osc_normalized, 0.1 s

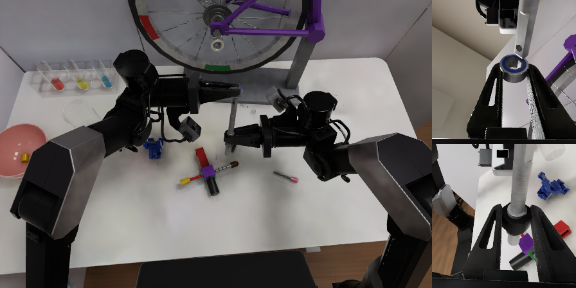R 347 -56 166, 7 99 -8, 82 -10 -57, 26. L 403 -57 257, -7 -100 7, 82 -10 -56, 25. Camera 87 -3 696, 42 -3 -91, -7 -100 0

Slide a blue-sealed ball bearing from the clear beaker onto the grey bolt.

[0.001, -0.001, -0.013, 0.000, 0.000, 0.000, 1.00, -0.001, 0.000, 0.002, 0.000, 0.000, 0.000, 1.00]
